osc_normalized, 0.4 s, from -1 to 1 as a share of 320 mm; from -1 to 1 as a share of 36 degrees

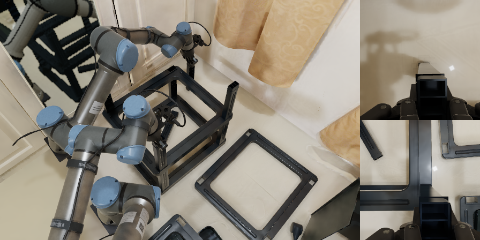R 261 -214 517, 21 0 -98, 0 -100 0, 27. L 829 220 233, 21 0 -98, 0 -100 0, 27. Camera -25 -670 1494, 36 41 -84, 76 -65 0

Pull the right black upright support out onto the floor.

[0.001, 0.001, 0.025, 0.000, 0.000, 0.000, 1.00, 0.000, 0.000, 0.000, 0.000, 0.000, 0.000, 1.00]
